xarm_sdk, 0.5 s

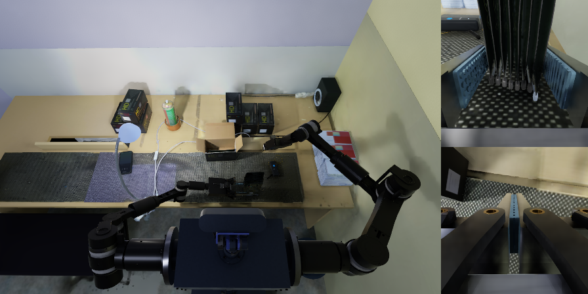R 603 -207 146, 36 27 -89, 21 -95 -21, 0. L 400 -87 44, 4 -96 -26, -100 -5 1, 50. Camera -106 18 1300, 53 2 -85, 1 -100 -2
right.set_servo_cartesian([603.3, -206.6, 145.8, -166.8, -23.5, 7.1])
right.set_gripper_position(0)
left.set_servo_cartesian([400.1, -86.9, 44.3, 178.9, -74.7, -86.3])
left.set_gripper_position(506)

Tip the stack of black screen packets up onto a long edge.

right.set_servo_cartesian([603.4, -206.7, 145.8, -166.8, -23.5, 7.2])
left.set_servo_cartesian([400.2, -88.1, 44.2, 179.0, -74.8, -86.4])
left.set_gripper_position(657)
